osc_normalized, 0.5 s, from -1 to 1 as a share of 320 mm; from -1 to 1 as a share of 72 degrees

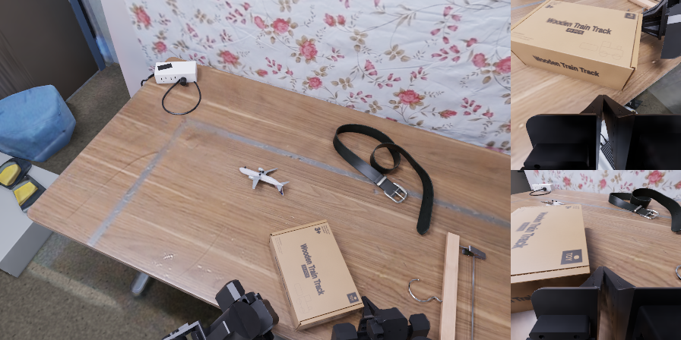R 392 -153 39, 81 43 -41, 46 -89 -2, 0. L 287 21 51, 60 -45 -66, -60 -80 1, 0. Camera 143 13 783, 54 19 -82, 35 -94 1

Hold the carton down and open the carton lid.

[0.000, 0.000, 0.000, 0.000, 0.000, 0.000, 1.00, 0.051, -0.074, -0.019, 0.000, 0.001, -0.002, 1.00]
